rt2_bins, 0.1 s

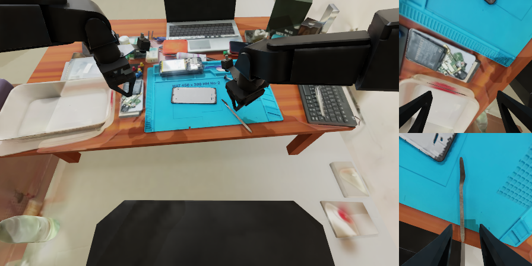R 563 -98 55, 0 0 -100, 54 -84 0, 35. L 590 248 115, -1 1 -100, -84 -54 0, 85. Base. Camera 218 27 484, 50 0 -87, 0 -100 0

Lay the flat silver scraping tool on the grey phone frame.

0 128 129 126 128 128 128 166 126 130 128 128 128 128 34 128 128 128
